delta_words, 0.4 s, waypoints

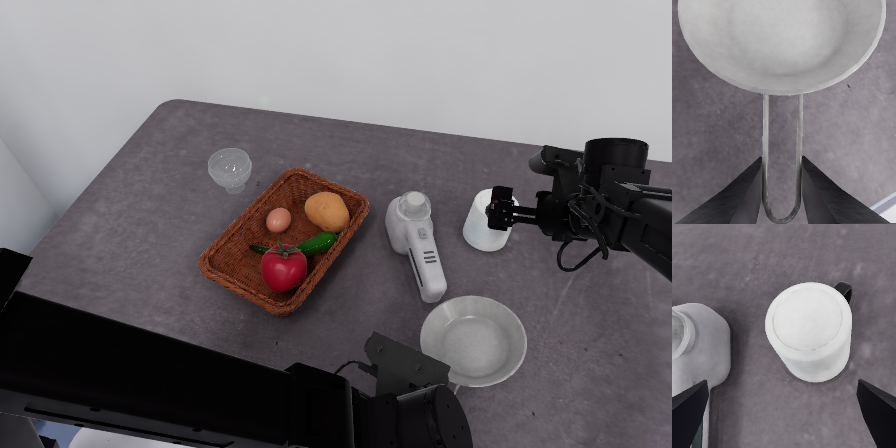R 282 490 449, -20 71 68, 97 23 4, 87. L 119 538 165, 55 74 39, 79 -30 -54, 21. Camera 631, 0 75 66, 100 0 0

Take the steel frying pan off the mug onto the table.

R right 6 down 7 away 16 tipright 9 open 1 L left 5 down 35 near 15 tipaway 5 cw 1 tipleft 14 close 21
